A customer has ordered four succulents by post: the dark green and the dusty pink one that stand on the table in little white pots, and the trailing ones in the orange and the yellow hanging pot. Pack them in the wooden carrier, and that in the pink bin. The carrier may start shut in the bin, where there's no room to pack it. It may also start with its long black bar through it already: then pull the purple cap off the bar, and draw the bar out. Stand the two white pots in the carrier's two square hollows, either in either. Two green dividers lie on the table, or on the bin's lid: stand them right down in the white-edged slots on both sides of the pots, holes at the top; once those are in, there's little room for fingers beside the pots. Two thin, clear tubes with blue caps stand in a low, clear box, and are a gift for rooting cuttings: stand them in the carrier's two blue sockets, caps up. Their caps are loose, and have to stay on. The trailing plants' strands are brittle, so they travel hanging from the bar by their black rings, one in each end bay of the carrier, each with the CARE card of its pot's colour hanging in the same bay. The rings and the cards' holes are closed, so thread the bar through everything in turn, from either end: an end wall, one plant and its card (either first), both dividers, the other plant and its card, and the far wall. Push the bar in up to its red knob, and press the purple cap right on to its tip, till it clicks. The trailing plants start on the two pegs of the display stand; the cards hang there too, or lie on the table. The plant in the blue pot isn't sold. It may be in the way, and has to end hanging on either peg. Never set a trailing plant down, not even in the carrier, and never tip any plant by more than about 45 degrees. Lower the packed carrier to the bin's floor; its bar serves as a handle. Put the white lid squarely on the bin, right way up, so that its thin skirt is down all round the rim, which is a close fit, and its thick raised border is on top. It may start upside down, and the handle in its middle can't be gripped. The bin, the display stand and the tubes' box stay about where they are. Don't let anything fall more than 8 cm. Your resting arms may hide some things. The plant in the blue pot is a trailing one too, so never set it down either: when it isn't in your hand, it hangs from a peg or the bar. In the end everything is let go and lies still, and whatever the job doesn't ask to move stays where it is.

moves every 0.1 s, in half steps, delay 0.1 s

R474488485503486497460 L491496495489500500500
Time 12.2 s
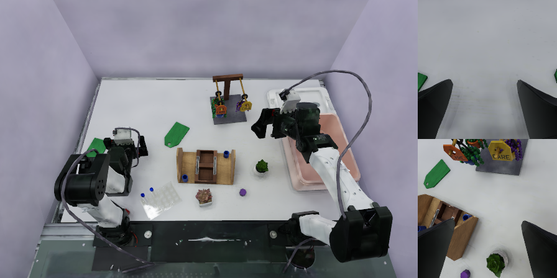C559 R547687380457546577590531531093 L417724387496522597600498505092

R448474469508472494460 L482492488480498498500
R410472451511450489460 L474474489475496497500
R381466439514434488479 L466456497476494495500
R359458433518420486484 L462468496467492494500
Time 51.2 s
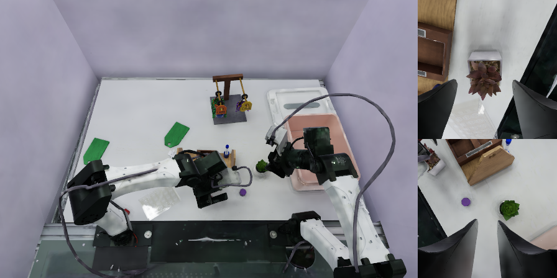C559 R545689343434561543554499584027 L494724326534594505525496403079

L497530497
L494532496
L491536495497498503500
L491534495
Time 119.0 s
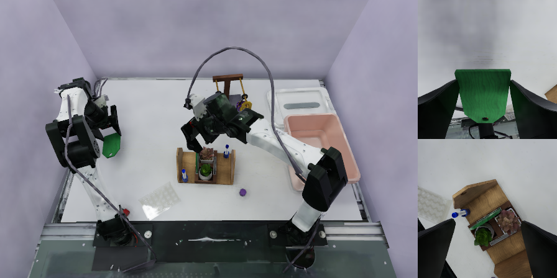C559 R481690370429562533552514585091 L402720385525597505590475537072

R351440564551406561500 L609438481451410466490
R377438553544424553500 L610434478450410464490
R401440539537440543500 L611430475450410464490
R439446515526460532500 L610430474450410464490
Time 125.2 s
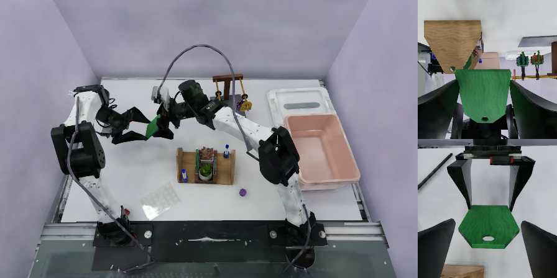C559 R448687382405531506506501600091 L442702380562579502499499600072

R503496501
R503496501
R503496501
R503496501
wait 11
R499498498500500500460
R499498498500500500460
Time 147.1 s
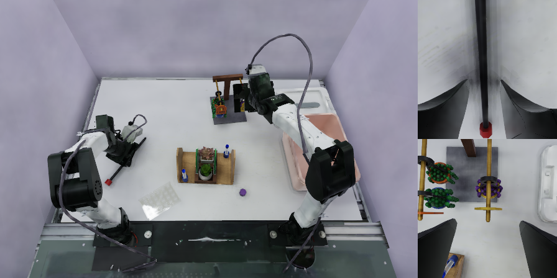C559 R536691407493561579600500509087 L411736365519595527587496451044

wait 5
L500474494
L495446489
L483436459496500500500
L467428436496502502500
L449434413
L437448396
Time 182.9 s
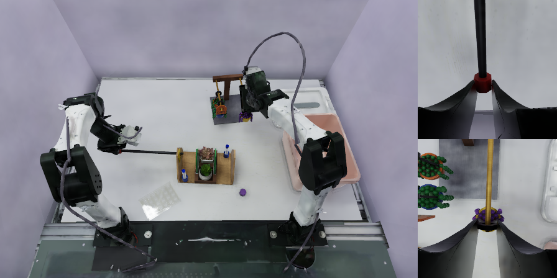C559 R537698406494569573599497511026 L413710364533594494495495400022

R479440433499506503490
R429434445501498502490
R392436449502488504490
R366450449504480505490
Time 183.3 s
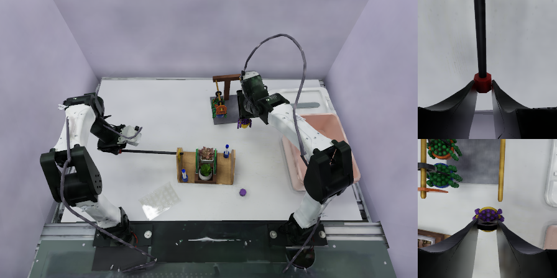C559 R531692399493569572599496513026 L413710364533594494495495400022

R359472448502476504490
R361496447498462501490
R359506446496448500490
R365502446498426501490
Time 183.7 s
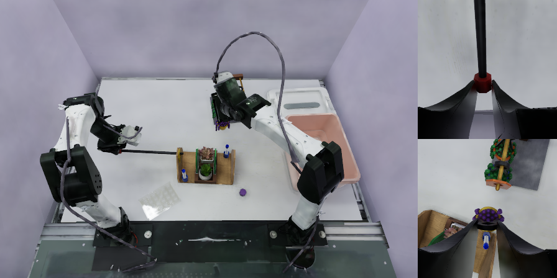C559 R506687390478568570594497533026 L413710364533594494495495400022

R367494445499406503490
R392492454500400504490
R410492461500398504490
R429496465500402504490
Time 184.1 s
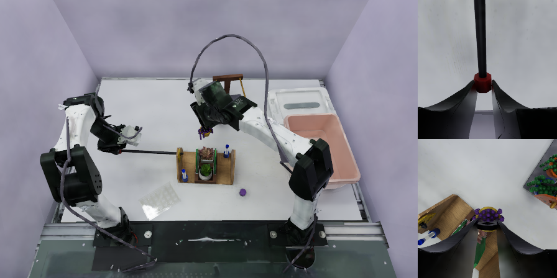C559 R491688385456569557577497564026 L413710363533594494495495400022

R439498463498406505490
R450500464497412503490
R458502466497416503490
R459508469497424503490
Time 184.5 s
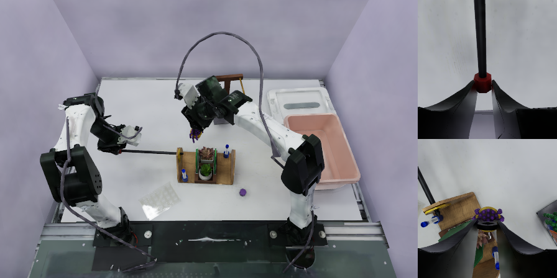C559 R482688383437569534545497589026 L413710363533594494495495400022

R461512469496428506490
R468524474496444506490
R473534481496456506490
R484526483494472507490
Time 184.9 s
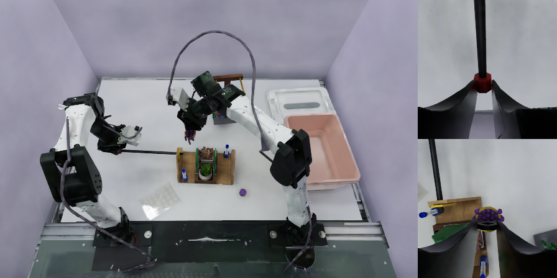C559 R477691382429569515517496598026 L413710363533594494495495400022

R488512486494480507490
R493500488494488507490
R495494489494490507490
R495494489494494507490
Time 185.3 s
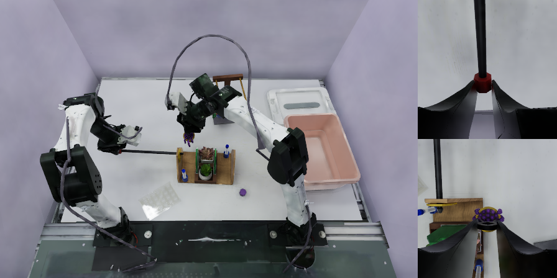C559 R475694381428569510509496599026 L413710363533594494495495400022

R495494489494494507490
R496496491493496505490
R497496493495496504490
R498498494
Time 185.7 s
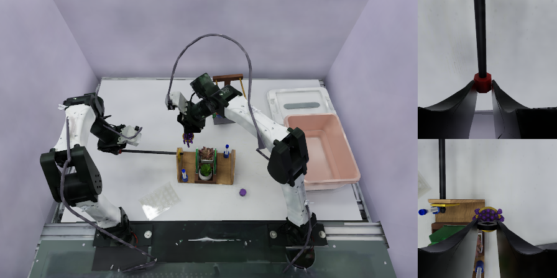C559 R475693380427568507508498600026 L413710363533594494495495400022

hold
hold
hold
hold
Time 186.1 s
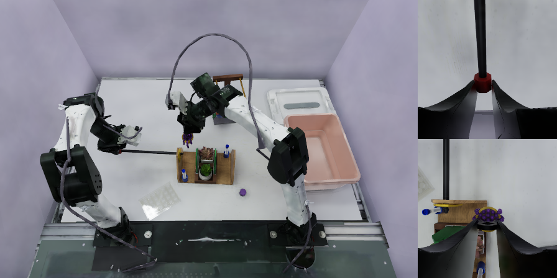C559 R475693380426567506507499600026 L413710363533594494495495400022

hold
R492500486505500507490
R482496473510500513490
R486512456507500512490
R492504449507502512490
R488482451510502513490
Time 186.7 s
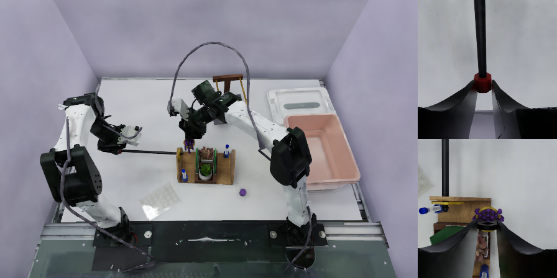C559 R476700376427568504506501600026 L413710363533594494495495400022

R490474456511504511490
R490472461510506509490
R493476462508506508490
R495490463506506504490
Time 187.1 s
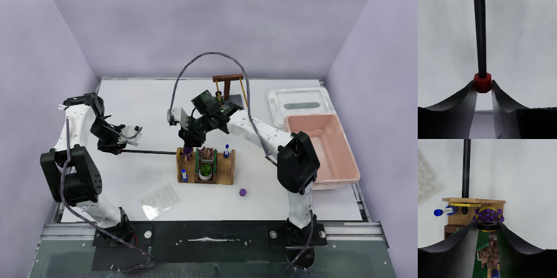C559 R475701368425566504505500600026 L413710363533594494495495400022

R497498467503508501490
R496502474504508500490
R495502478505506502490
R498498484506506504490
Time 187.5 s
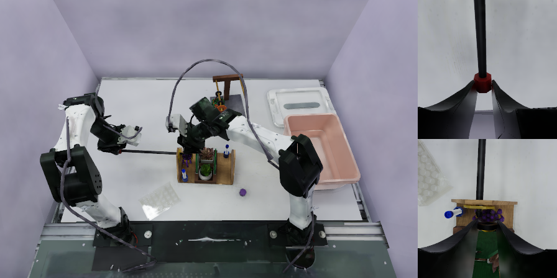C559 R474704363426567502505502600026 L413710363533594494495495400022

R496494486506506504490
R497486493509506505490
R497486493509504505490
R500490494506504504490
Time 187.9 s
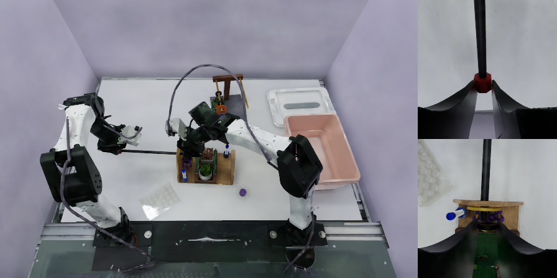C559 R474706362426567502505502600026 L413710363533594494495495400022

R504494494505506502490
R504492494505506502490
R502490495505506502490
R502486495506504504490
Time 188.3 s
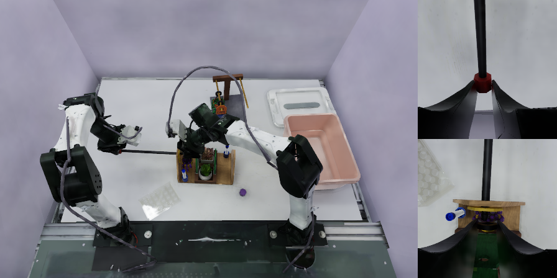C559 R474708362426567502505503600026 L413710363533594494495495400022

R501484497506504504490
R500484496506504504490
R500484496506504504490
R500484496505504502490
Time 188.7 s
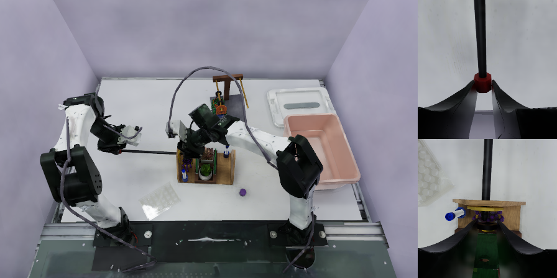C559 R474708362426567503505502600026 L413710363533594494495495400022

R499484498505504502490
R498490501
hold
R503506501
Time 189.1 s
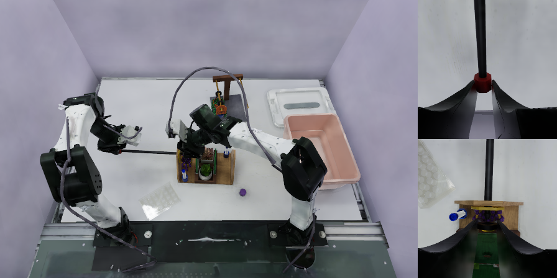C559 R474705361425565506507499600026 L413710363533594494495495400022

R502508499
R502506499
R500506500
R500504500
R500504500
R500504500
R500504500
R500504500
R500504500
R500504500
R500504500
R500504500
R500504500
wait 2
R499504498
R499502498
hold
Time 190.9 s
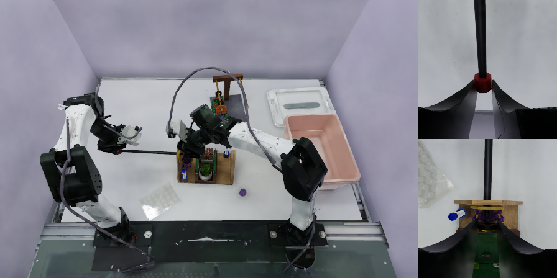C559 R474706361425566506507499600026 L413710363533594494495495400022

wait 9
L506500500
L513500499500498500490
L517500499
L516498498
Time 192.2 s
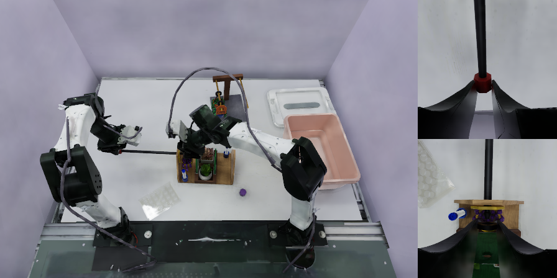C559 R474706361425566506507500600026 L413710363533594493496494400022

L518496501
L520496502
L520496502
L520496502
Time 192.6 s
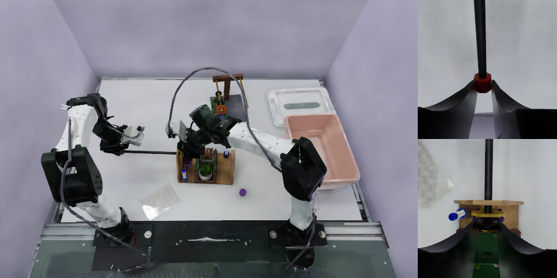C559 R474706361425566506507500600026 L415710363533594493497494400022

L520494502
L519494503
L520494502
L522496502
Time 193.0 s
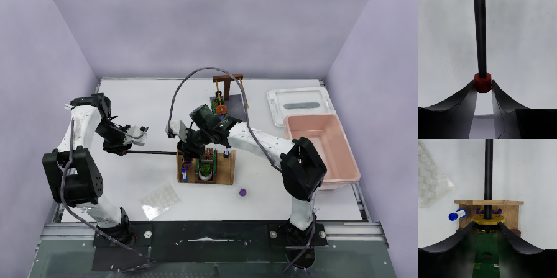C559 R474706361425566506507500600026 L418710363533594493497493400022

L522496502
L522496502
L523496503
L520496502
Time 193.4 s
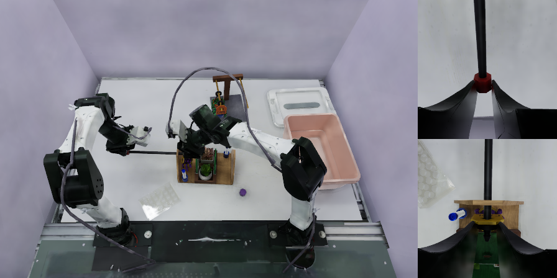C559 R474706361425566506507500600026 L420710362532594493497493400022

L521494504
L522494502
L521494504
L523494503
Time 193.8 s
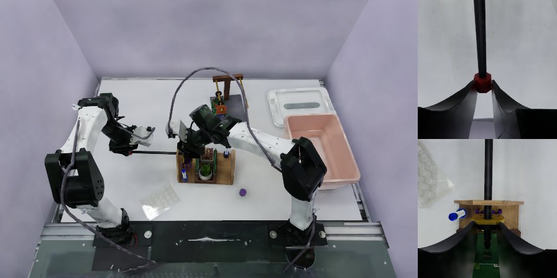C559 R474706361425566506507500600026 L423710362532594493497493400022

L523496503
L520496502
L520496502
L523494503504502500490
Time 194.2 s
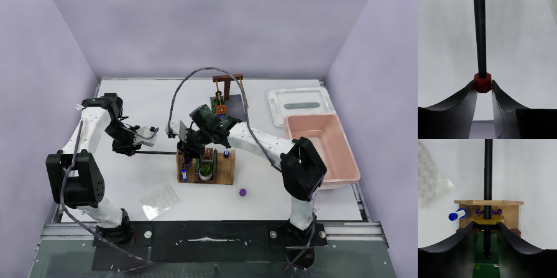C559 R474706361425566506507500600026 L425710362532594493497493400022

L521494504
L517494504
L510494502
L505496502
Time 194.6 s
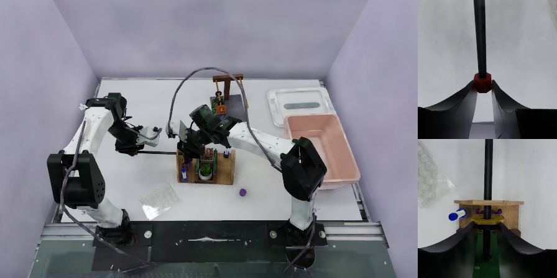C559 R474706361425566506507500600026 L427710362532594493496494400022

L505496502
L506496504
L503496503
hold
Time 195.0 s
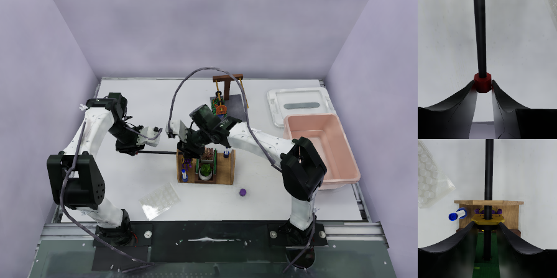C559 R474706361425566506507500600026 L428710363532595494496495400022

hold
hold
R499500498500500500516
R499500498500500500516
R500502500500500500515
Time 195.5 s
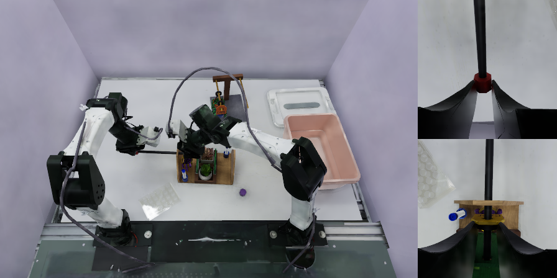C559 R474706361425566506507500600039 L428710363532595494496495400022

R500502500
R502502499
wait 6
R505478496 L509500501
R508456492497500499500 L517500499
R508438492 L525500498501498497490
